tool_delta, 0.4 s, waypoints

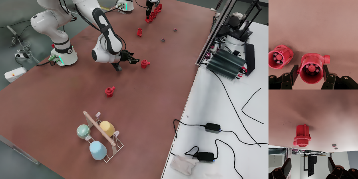R 58 745 871, 76 44 48, -53 -1 85, 80. L 198 767 1561, 2 100 -1, -34 0 -94, 51. Camera 859, 5 80 60, 100 -6 0

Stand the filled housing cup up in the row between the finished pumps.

R507483510507508504501 L502495527499499499460
